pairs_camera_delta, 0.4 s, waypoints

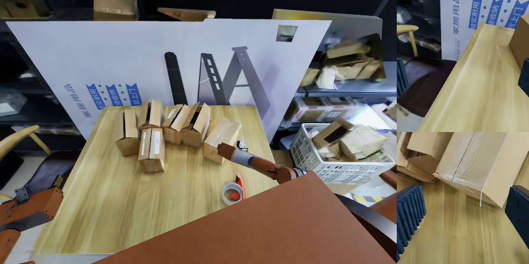R 117 73 688, -34 -13 93, 87 35 36, 63. L -523 177 577, -31 -44 84, 94 -29 19, 88. Base. Head -21 50. Camera 756, 0 -64 -76

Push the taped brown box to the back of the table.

R: position x=-41 y=+20 z=+20 rotation rx=-15.2 ry=-5.8 rz=+19.6 grip=-1 | base forward=+0 left=+0 turn_left=+0.0
